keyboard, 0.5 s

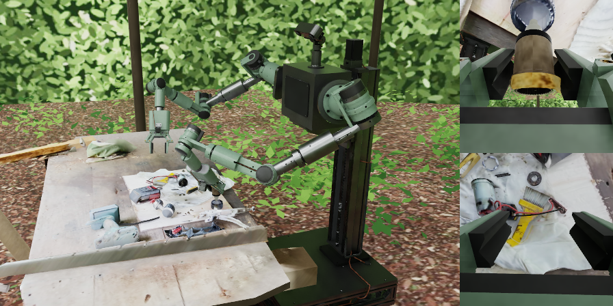R -332 746 2060, 0 88 -48, -100 0 0, 57. L -57 799 1752, 33 73 59, -87 0 49, 38. Camera 888, 0 34 94, 100 0 0

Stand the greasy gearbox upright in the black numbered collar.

R> x1 L> d1 f2 s2 l1 x12
